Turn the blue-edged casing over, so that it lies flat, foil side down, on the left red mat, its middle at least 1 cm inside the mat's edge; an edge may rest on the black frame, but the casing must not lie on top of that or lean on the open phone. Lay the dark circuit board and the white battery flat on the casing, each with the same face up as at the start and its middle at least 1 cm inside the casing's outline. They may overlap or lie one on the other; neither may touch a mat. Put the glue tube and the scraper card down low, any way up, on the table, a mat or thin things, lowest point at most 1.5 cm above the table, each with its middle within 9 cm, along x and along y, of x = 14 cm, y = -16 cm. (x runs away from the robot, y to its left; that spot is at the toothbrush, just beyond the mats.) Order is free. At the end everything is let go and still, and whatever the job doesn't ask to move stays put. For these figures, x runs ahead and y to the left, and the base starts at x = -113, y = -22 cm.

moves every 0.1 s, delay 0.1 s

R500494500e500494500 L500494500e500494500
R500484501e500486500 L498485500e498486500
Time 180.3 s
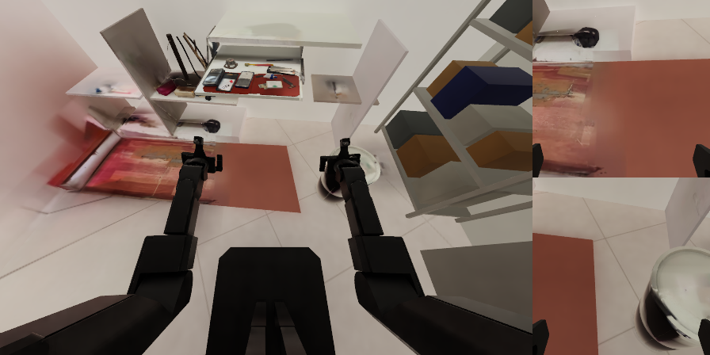C560 R574626352510553585599485498099e579603234 L437625352490553584599515502099e433603234

R501477501e500480501 L498479501e498479500
R501472501e500474501 L499473501e499473500
R501468501e500469501 L499468500e499469500
R500464501e500465501 L499465500e499465500
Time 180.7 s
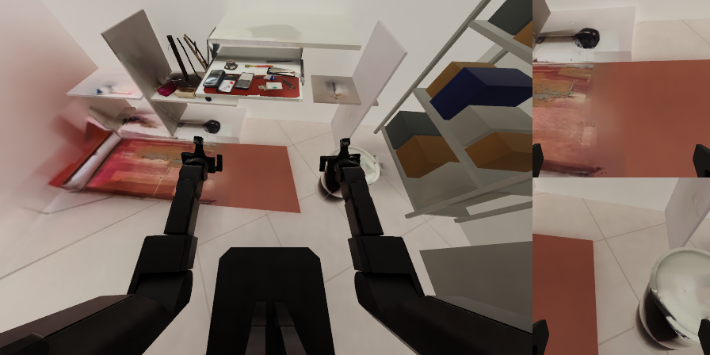C560 R574629351511553584599485497099e577607233 L437628352491553584599515501099e431606234

R501460501e500461501 L499461501e499461500
R500455502e500458500 L500456502e500458500
R500455502e500454500 L501454502e500454500
R501454503e500450500 L499454502e500450500
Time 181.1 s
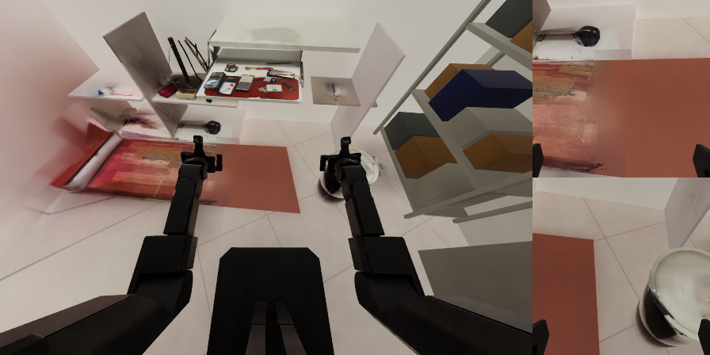C560 R574628353510554584599486497099e579608235 L437628353490555583599514502099e432607236

R501455503e498446500 L499454502e500446499
R501454503e497443500 L497454502e501442499
R501453503e496439499 L498453503e502438499
R502452504e495435499 L498453503e504435499
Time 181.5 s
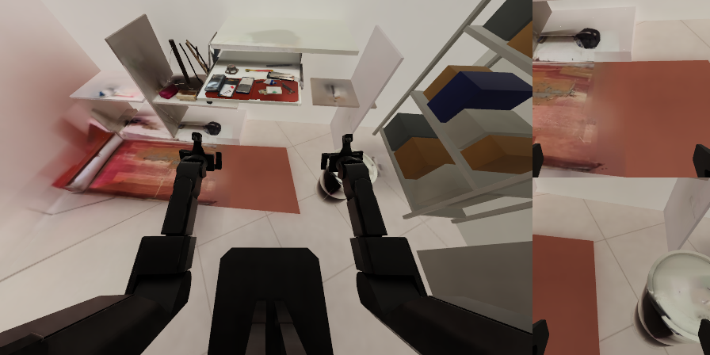C560 R576623349509554583599486498099e583605232 L440622348490555583599514503099e435605231

R501459504e494438499 L498459504e505438499
R501466505e493442499 L497465504e506442499
R501464504e493438499 L497464504e506438498
R501468503e493441499 L497468503e506441499
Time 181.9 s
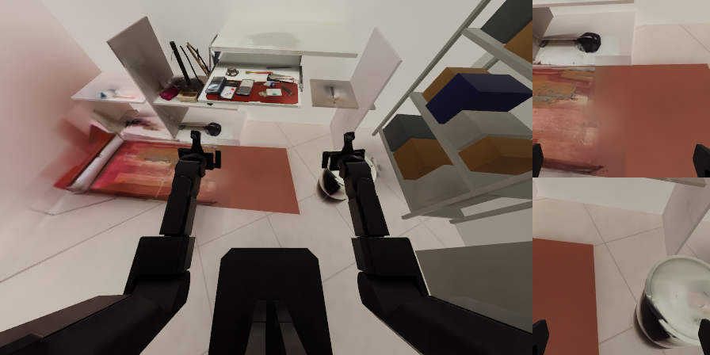C560 R575622348511554584599486496099e580606231 L439621349491554584599514501099e431606232

R501464504e493437499 L497463503e506437498
R501467504e493440499 L497466503e506440499
R501462504e493436499 L497462504e506436499
R502466504e493439499 L497465504e506439499
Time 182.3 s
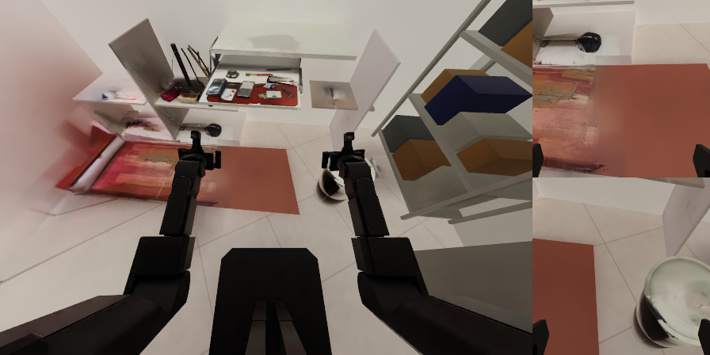C560 R570622349511554583599486497099e576606232 L434622350491555583599514502099e427606233

R502468504e493442499 L497468504e506442498
R502465504e492438499 L497464504e506438498
R502468503e492441499 L497467503e506441498
R502464504e492437499 L497463503e506437498
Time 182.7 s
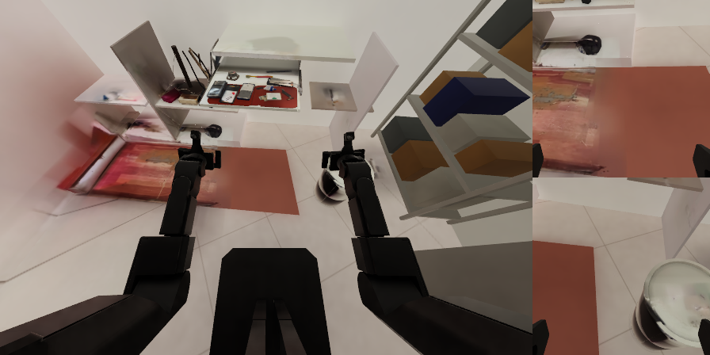C561 R577622345511554584599486496099e583606228 L441621347491554584599514501099e433606230

R502467503e492440499 L497466503e506440498
R502463504e492436499 L497462504e506436498
R502466504e493439499 L497465504e506439498
R502469504e492442499 L497468504e506442498
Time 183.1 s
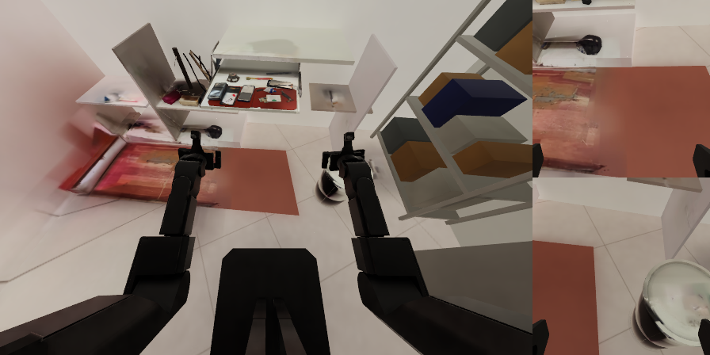C559 R576619353509554584599486499099e585603236 L440618351489555583599514503099e435603234

R502472504e492445499 L497471504e507445498
R502476503e492448499 L497475503e507448498
R502479502e493451499 L497479502e506451499
R502482502e493454499 L497482501e506454499
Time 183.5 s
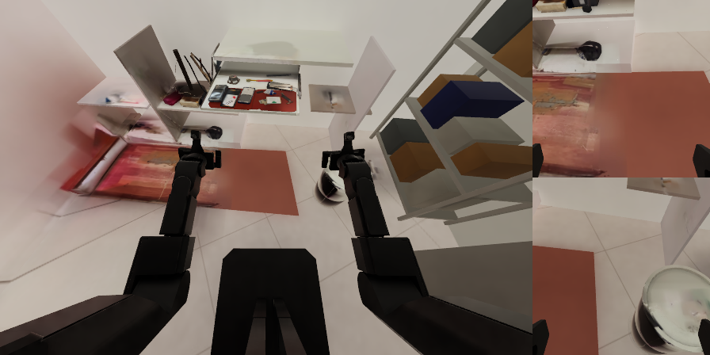C560 R570619349510552585599486497099e577604232 L434619349491553584599514502099e428604232

R502482502e493457499 L498482501e506457499
R501482501e493460499 L499482501e506460499
R500482501e494463499 L498482501e506463499
R499482501e495466499 L498482500e505466499
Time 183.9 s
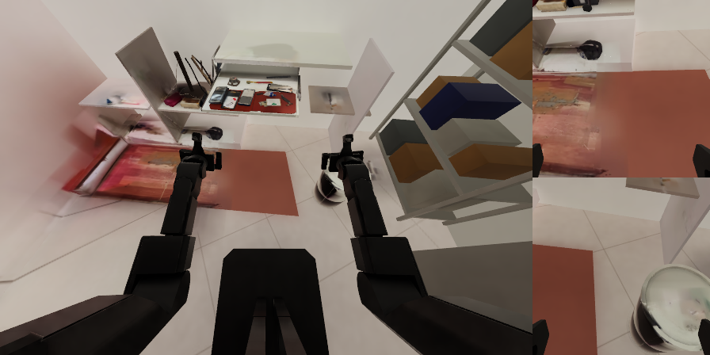C560 R574627350511552584599485497099e579608233 L437626351491553584599515501099e430608234

R500483501e495469499 L498482500e504469499
R500483501e496471499 L500483500e503471499
R500483500e498474500 L501484499e503474499
R500482500e499477500 L502484499e503477499
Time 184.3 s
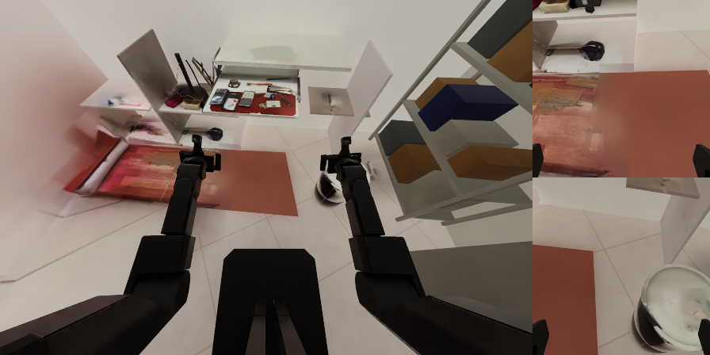C559 R572626352512553584599485495099e575605234 L434625355492553584599516500099e427605237

R500483500e499480500 L502484499e503480499
R500485500e499483500 L503486499e503483499
R500488500e499486500 L502489500e502486499
R500491500e499489500 L501491500e502489499
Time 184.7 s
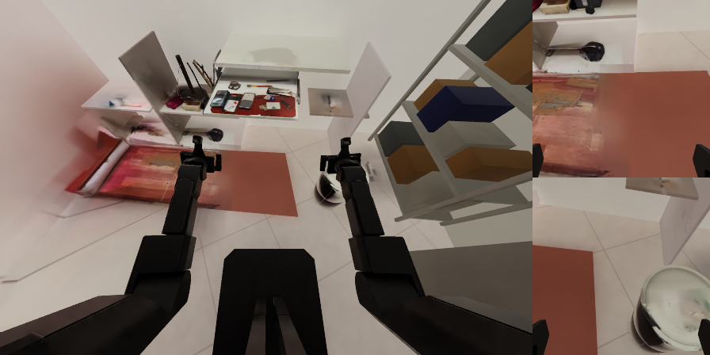C559 R573627353510553584599485498099e579605235 L435626352490553584599516502099e431605235

R500494500 L501494499
R499496500 L501496500
R499496501 L502497500
R499497501 L502497500
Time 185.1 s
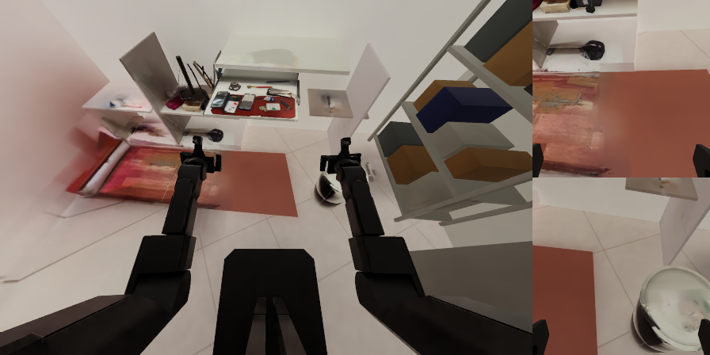C559 R573627353510553584599485498099e579605235 L435627352490554584599516502099e431605235

R499496501 L502497500
R499496501 L502498500
R499497501 L501498500
L501497500
L500497500
L501497501
L500497501
L500498500
L500498500
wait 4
R490496489498500501500 L509497488498501497500
R479494478496500502500 L519495477496503495500
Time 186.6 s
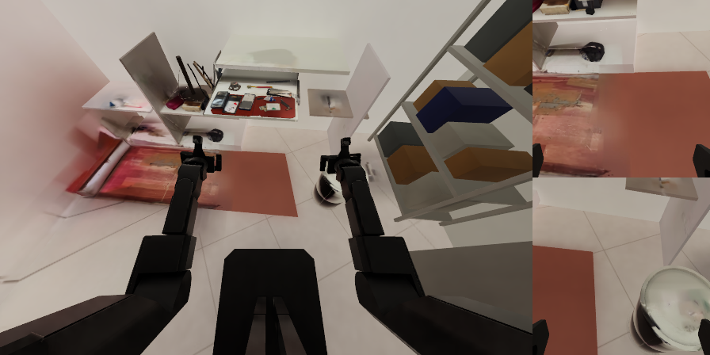C559 R573627353510554584599485498099e578606235 L436626352490554584599515502099e432605234

R474490474497499503500 L524494473496504493500
R471497468495498503500 L524496471495503493500
R474496467495499502500 L524492472496503494500
R474494470496499503500 L524491474497504493500
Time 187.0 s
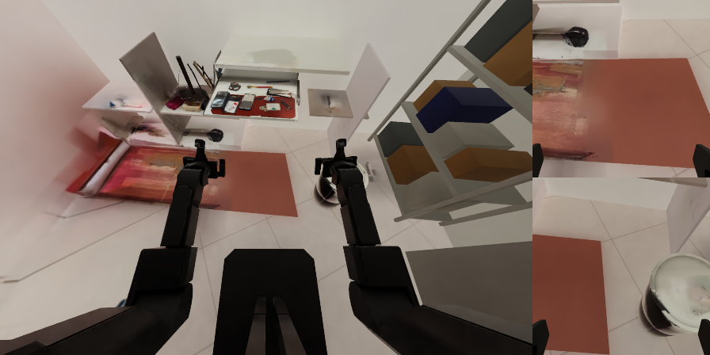C559 R565624344508559581599488498099e574607230 L444624342497560580600507498099e434606227

R473494470496499503500 L525493473496504493500
R474494469495500502500 L525494472495504494500
R474494470496499503500 L526493473496504493500
R473494470496499504500 L526493472496504493500
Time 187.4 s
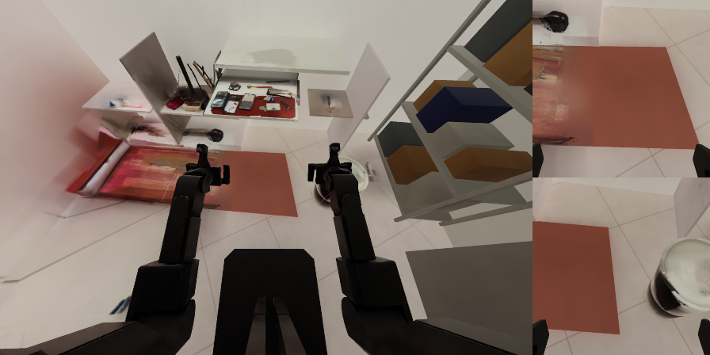C559 R555622335506564577600491499099e568608223 L452622332506565576600498494099e437607220

R475494468495499503500 L527493471496504493500
R474494469495499503500e495498481 L527494472496504493500
R473494469495499503500e498498482 L528494472495504493500
R475494470496498502500 L527494473495505493500
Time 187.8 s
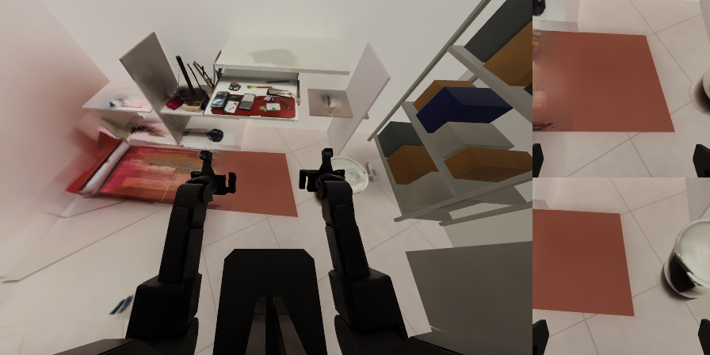C559 R545619325504569572600496499099e563608217 L460620322515569571599489490099e441607212

R478495471496499502500 L526493474496504493500
R484498478497500502500 L517496483498503496500
R486497483497499502500e505498493 L516497486498503496500
R489498482497500501500e511498495 L515498486497503496500
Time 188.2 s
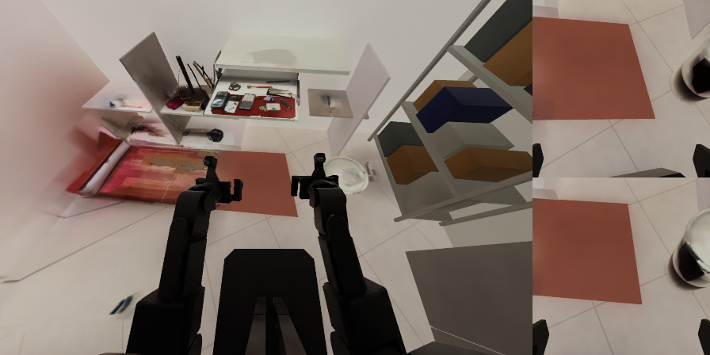C559 R538617317502572569600498500099e560608213 L467618314522571567598482487099e444606207

R489498483498498500500 L516498485497502496500
R492500484497499501500 L514498486498502497500e496497492
R494501485 L512498489499502497500e493497495
R493500487e507498495 L510499490499503498500
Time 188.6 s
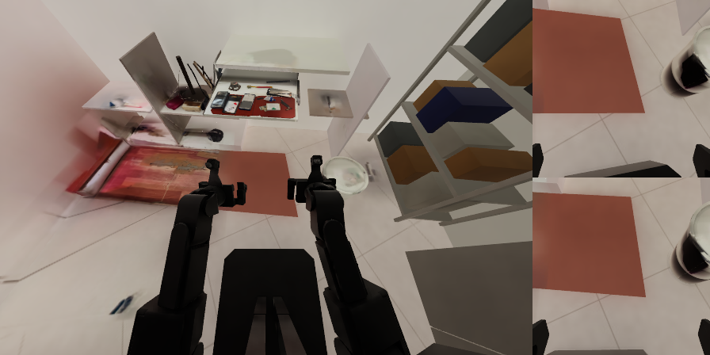C559 R535616313501574567600498500099e561608213 L472616310526571565596477487099e445606205

R492501487498499501500e510498497 L506501491498502499500
R493501488498497500500 L506500491498503499500
R497500489 L508500491498503498500
R497500489498500500500 L506500492
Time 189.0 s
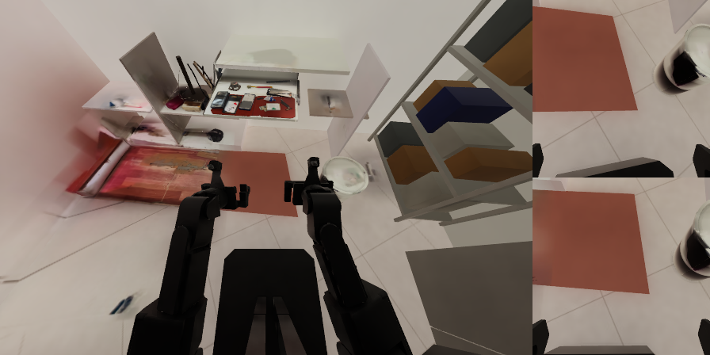C559 R532615311500574567600500501099e562608213 L474616308529571564596475485099e445606204

R498502490e506498496 L505501493
R498502492e507498497 L503502495e493498499
R499502494 L503502496e492498500
R502501495 L503502496
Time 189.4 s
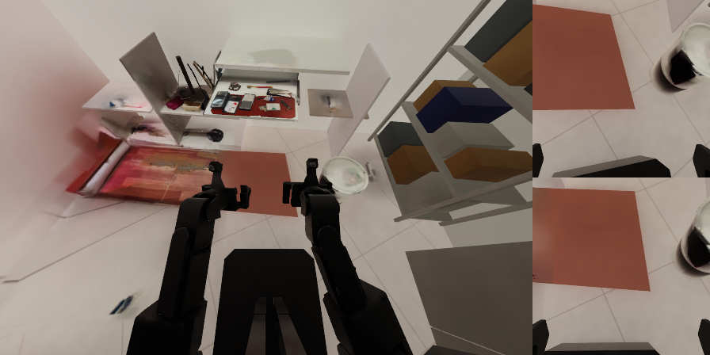C559 R531615310500575566600500500099e563608213 L475615307530571564595473485099e445605203

R501501495 L500502496
R501501496 L500501497
R500502496
R500502496
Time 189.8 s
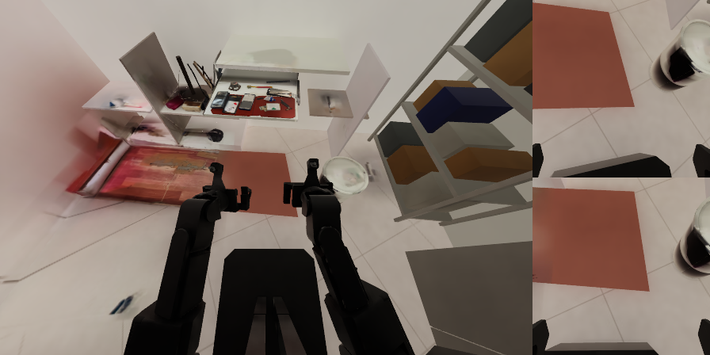C559 R531615309500575566600500500099e563608213 L475616306530572563595474484099e444605203

R500501498
hold
hold
hold
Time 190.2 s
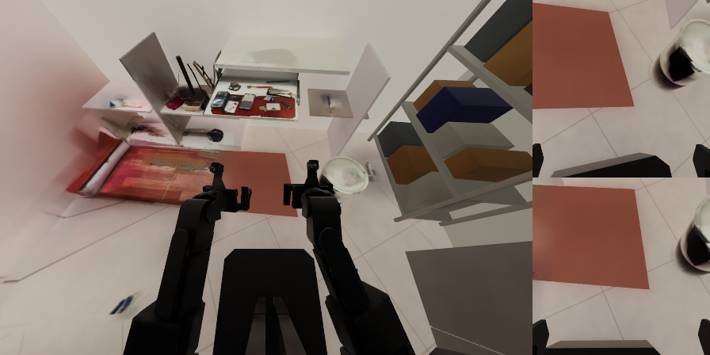C559 R531616308500576565600500500099e564607212 L475616306530572563595474484099e443605203

B505501500
B509503500
B514504499
B518505499
B519506499
B520506500
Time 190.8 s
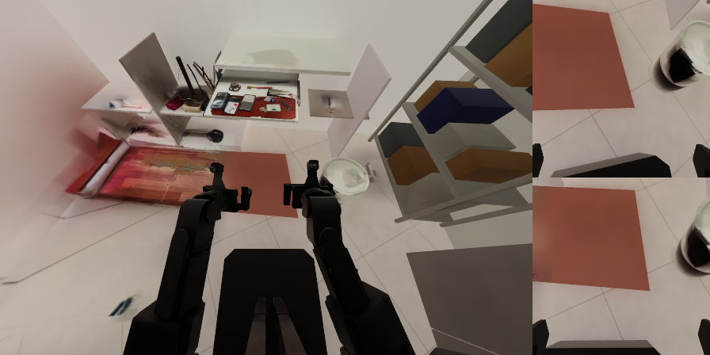C560 R532618306502576565600500498099e562610209 L476618304532572562595474482099e441607202

B520506500
B520506499
B520506499
B520506499
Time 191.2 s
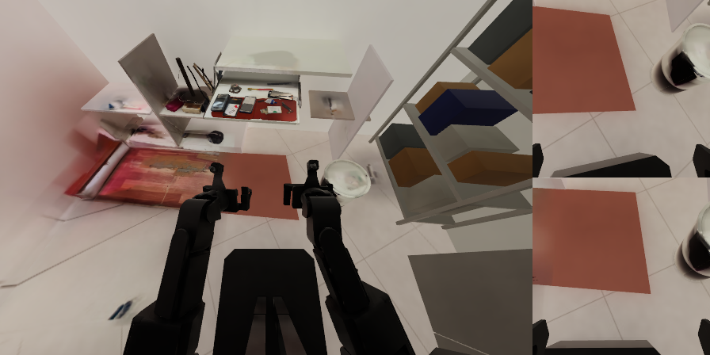C561 R533617309501576565600500500099e565609213 L477617307531572562595474483099e444606204

B520506499
B519506499
B519506499
B519506499
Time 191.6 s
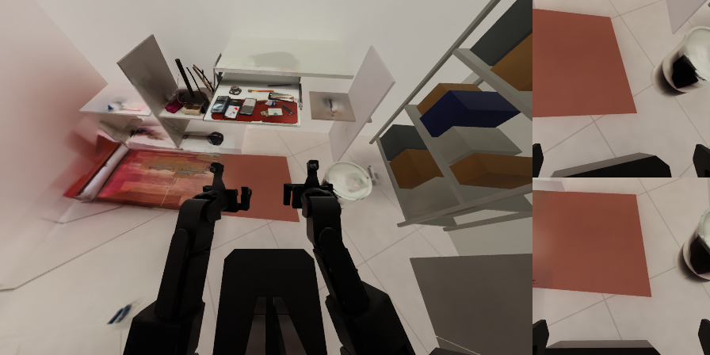C560 R530620308500576565600500500099e562611211 L474620305531572562595474484099e441609202

B520506500
B520506500
B520506499
B520506499
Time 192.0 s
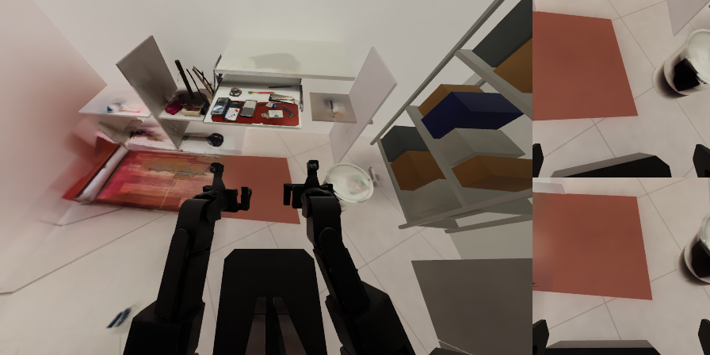C560 R532615307501576565600500499099e563607210 L476615305531572562595474483099e442605202

B520506499
B520506499
B520506499
B519506499
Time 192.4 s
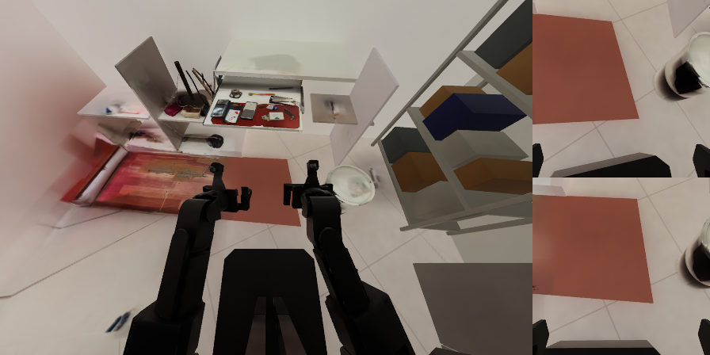C560 R531617307501576565600500499099e562609210 L475617305531572562595474482099e441607203

B519506499
B519506499
B520506500
B520506500
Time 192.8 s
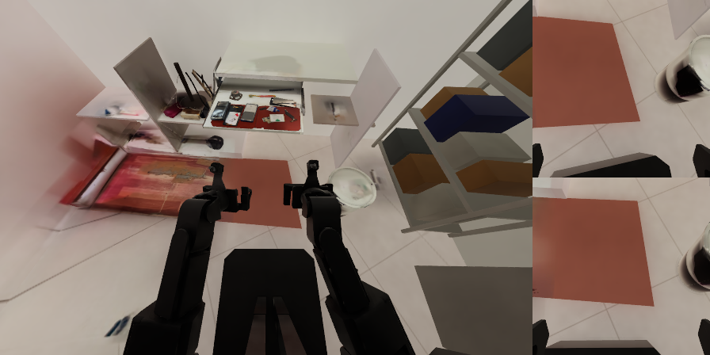C559 R534619308500576565600500500099e566611212 L478619306531572562595474483099e445608203

B520507499
B520507499
B520507499
B520506499
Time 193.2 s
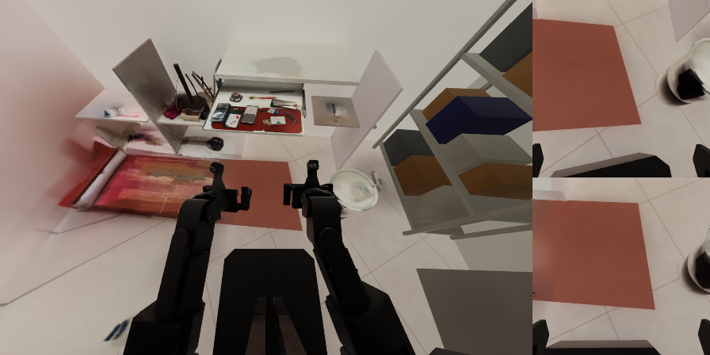C560 R531611308500576565600500500099e563603212 L475611306531572562595474483099e443600203

B520506499
B519506499
B519506499
B519506499
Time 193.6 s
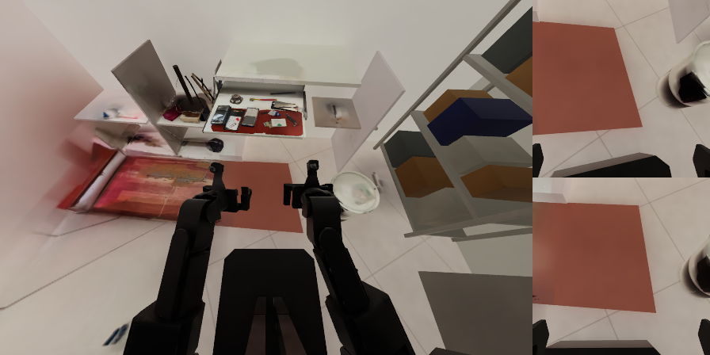C560 R534616308500576565600500501099e567608212 L479616305530572563595474484099e447605202

B520506499
B520506499
B520506499
B520506499
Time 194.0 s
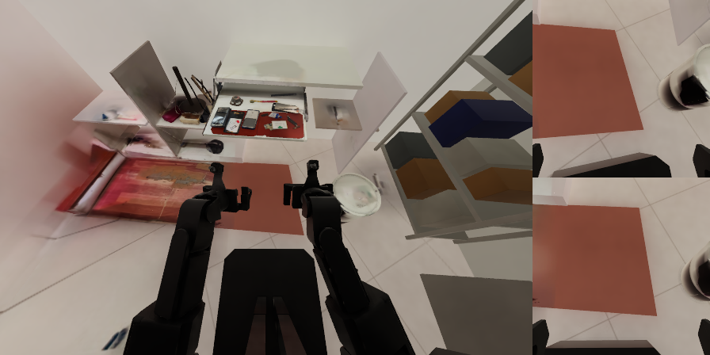C560 R528615308500576565600500500099e560607211 L472615305531572562595474483099e439605203

B520506499
B520506499
B520506500
B520506500
